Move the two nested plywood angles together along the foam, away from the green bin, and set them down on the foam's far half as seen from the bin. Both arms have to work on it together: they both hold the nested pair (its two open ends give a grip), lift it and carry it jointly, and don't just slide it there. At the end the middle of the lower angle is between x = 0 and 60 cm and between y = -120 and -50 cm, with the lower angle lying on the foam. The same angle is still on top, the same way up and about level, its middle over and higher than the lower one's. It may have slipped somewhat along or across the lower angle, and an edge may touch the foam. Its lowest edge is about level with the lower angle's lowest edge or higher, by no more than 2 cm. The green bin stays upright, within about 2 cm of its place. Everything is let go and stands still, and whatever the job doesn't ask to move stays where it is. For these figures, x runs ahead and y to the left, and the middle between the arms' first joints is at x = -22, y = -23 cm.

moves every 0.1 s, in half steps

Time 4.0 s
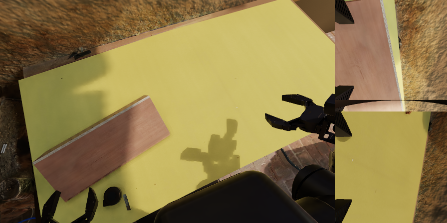C568 R603658326446557561574497568108e615636203 L421665254493529595600500508108e475619131

R486502508503496499492 L496496500499502504492
R473504515504490495492 L489490502497506507492
R447506527507482492484e535488521 L477484504493512512484e430468482
R430506538510476491488e544486531 L471478504492514516487e413460480
R409514537510470491484 L463478501489518519483
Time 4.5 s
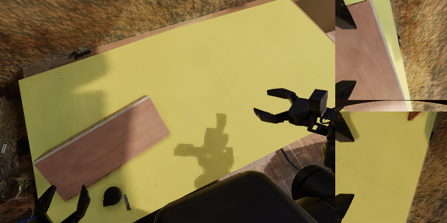C568 R592659332441557557563489577092e621634209 L417662254498533594600510499093e463614129

R399516541511468489489 L452476501488518521489
R389512540513466488485 L444476501487520523485
R389510540513466488489 L442478500487520523489
R389514535512468490484 L438480500487518523484
R387512533513468488488 L438480500489518524488
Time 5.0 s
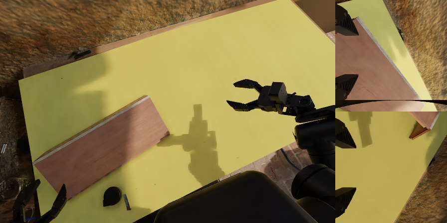C568 R566663341433558546538474589072e627636226 L403657255507544590594527479072e446610131

R385512528513468488484 L437482502489520524484
R385512528512468490489 L437484502489520524488
R386514524512470490489 L437488504489518524488
R387512522513470488493 L438492505490518522493
R384510519513468488500 L441494508490520522500
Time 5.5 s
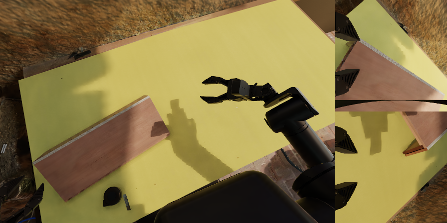C568 R538667347428561533510461592055e628636249 L389654255513555583581542460056e430607138

R386510519515468489500 L441496508489520524500
R385512517515468489500 L445500509487518523500
R386512515513468488500 L449504511488518521500
R385510510515466489500 L456510516490520522500
R384510508516464487500 L459514519490520522500
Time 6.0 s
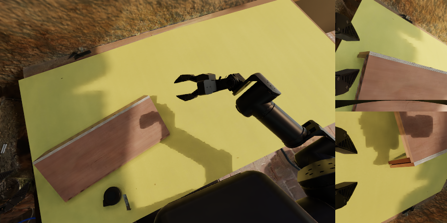C568 R510671350428566520479451585055e617637271 L377656258515566574563551441056e417604147

R395510501513468488500 L470518519489518519500
R406504501514470490500 L473518520489516517500
R427506496512476492500 L483518517493512514500
R442506495509480493500 L488516515493510512500
R461504496506486496500 L494512511495508509500
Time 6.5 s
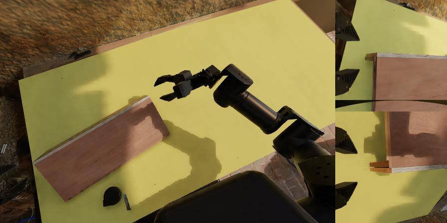C568 R491674349430570511457446572055e603637284 L372660262514574566548554431056e409601155

R474502497503492497500 L496506511498506506500
R488502498 L498504506
R494500500
hold
hold
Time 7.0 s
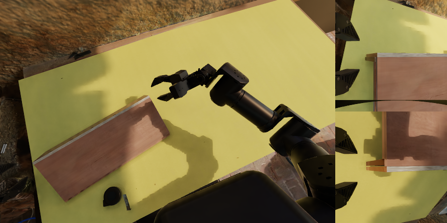C568 R488674349430571510455446571055e600637285 L371661263514574566546554429056e408600157

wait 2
R493502495 L504510508
R486504493 L508518514
R476508489500498500500 L513532522
R469510486 L517538530
R466512487 L518542532498498499500
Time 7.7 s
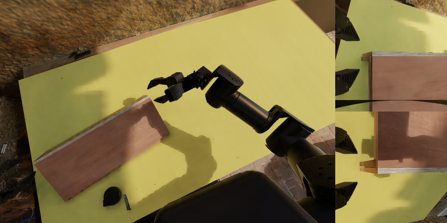C568 R483676346430571509454446570055e597638285 L373667269513574566546555430056e406600160

R466512487 L516540532
R468512488 L517540534
R468514488 L515540533
R470512489 L512538530
R473510492 L511536528
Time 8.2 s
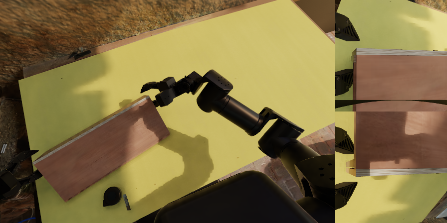C568 R475679343430571509454446570055e592640285 L377676278513574566546555430056e401597167

R479508494 L509528522
R482508496 L507524515
R486506497500500500484 L505518510500500500483
R490504498500500500484 L504514508500500500483
R496502500500500500460 L502508501498500499460
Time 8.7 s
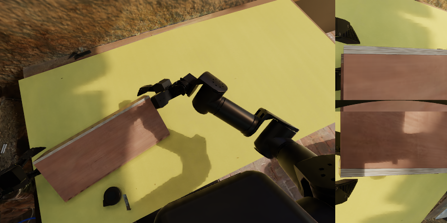C568 R472680342430571509454446570039e589641284 L378680281512574566546555430039e399595172

R500500500500500500460 L501504498498500499460
R500498500500500500466 L501502498498500499466
R499498502500500500480 L500500500500498500481
R499498502500500500480 L500500500500498500482
R499496502502500501479 L498500499500500500482
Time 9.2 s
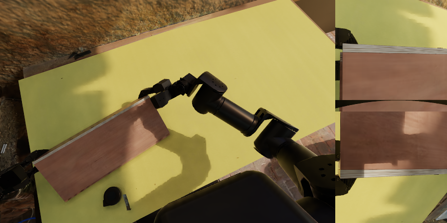C568 R472681342431572508453446570021e589641285 L379681281513575565546554430019e399595172

R499496502
hold
hold
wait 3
R499486502 L500488500
R499476502 L500478500
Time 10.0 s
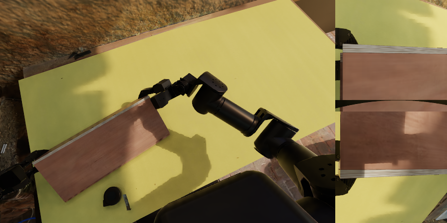C568 R472680342431572509453446570021e589641285 L379680280513575565546553429019e399595172

R499454502 L499456502
R497432507 L497434507
R496432511 L498434512
R496442511 L498446512
R499466508 L499468508
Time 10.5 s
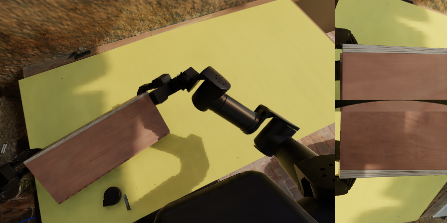C568 R472670341431572508453447570021e589640286 L378670280513575565546553429019e401597167

R499478508 L499482508
R498486506 L500490504
R498488506 L499490504
R498488506 L498490506
R500488506 L500490506
R500488506 L500490506
R498488506 L500490506
R514486507499502502490 L511490511
R529486509499504502490 L523488517502502501490
R557488513499506502483 L549486529503506499490
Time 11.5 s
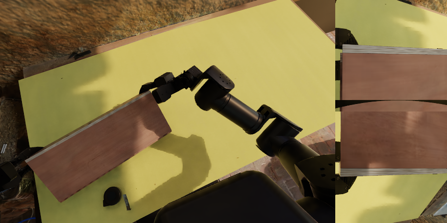C568 R476669342431572509454446571018e592639285 L382669282513575565546553429019e401597167

R575488515499508502483 L563488536503508499490
R602486519500510500483 L587488547503510499490
R619488519500510500490 L603488551503512499490
R627490520502510501490 L610488554502512501490
R627492520500510500490 L610488554502512501490
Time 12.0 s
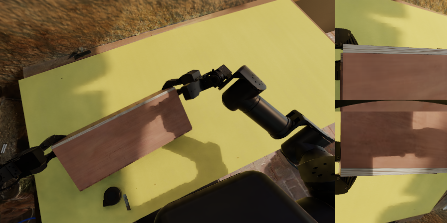C568 R502667346432571515460446574018e611637278 L404668294518575564540554426018e399594173

R626492517500512500490 L608490553501512498490
R626492517500512500490 L608490553501512498490
R629494516500510500490 L611492552500512500490
R628494518500510500490 L613492553502512501490
R627494515500510500490 L611494552502512501490
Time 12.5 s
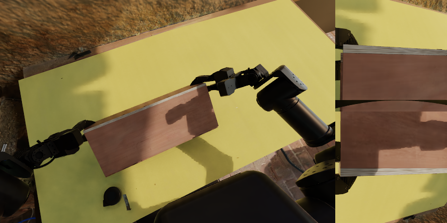C568 R534666351433571522467446577018e630629266 L430666307524574562533554423019e394586192

R627496513500512500490 L611494550500512500490
R627494513500512500490 L613492553500514500490
R627494515500512500490 L612492555502514501490
R629494516500510500490 L615494553502512501490
R629496516499512502490 L615492553501512498490
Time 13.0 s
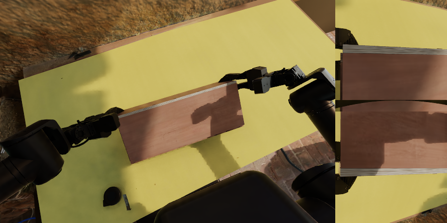C568 R565665354436572528474446580018e638624255 L458666320530575559526554420019e397578219

R627494515499512502490 L614492555501512498490
R626494517500512500490 L613492557503512499490
R626494517500512500490 L615494558503512499490
R626496517499512502490 L615494558503512499490
R626498517501512503490 L615494558503512499490
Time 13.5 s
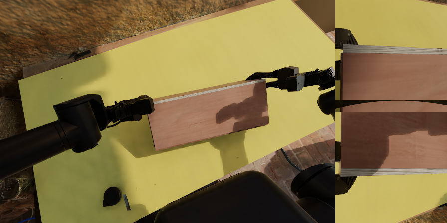C568 R596666357439572533482446582018e641621251 L486667334535575556517553417018e410578244

R623496518502512501490 L615496558503510499490
R613500517500512500490 L604500554503510499490
R603502517502510501490 L594504550503508499490
R582510514502508501490 L576512541503506499490
R567518510500506500490 L562520534501506498490
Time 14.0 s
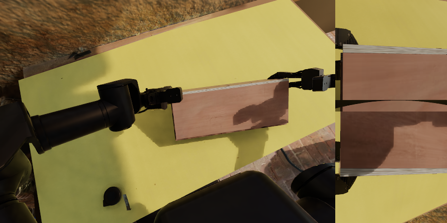C568 R620670359442572538488446583018e642618256 L510671345540575553511554416018e426583260

R541524509 L538526523
R526526510501502503490 L523526517
R514522507 L511524511
R507516505 L505520508
R504508506 L501514509
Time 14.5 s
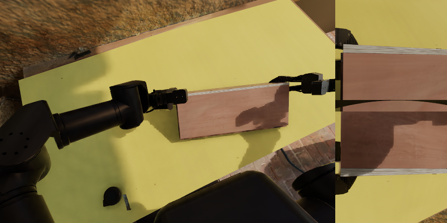C568 R625678360442572538489447584018e640618262 L514678346541575552510553416018e431588263

R502504507 L501510509
R502502507 L500506506
R500500506 L499504508e497518497
R500500504 L499504508e495518496
R501502503 L500502504
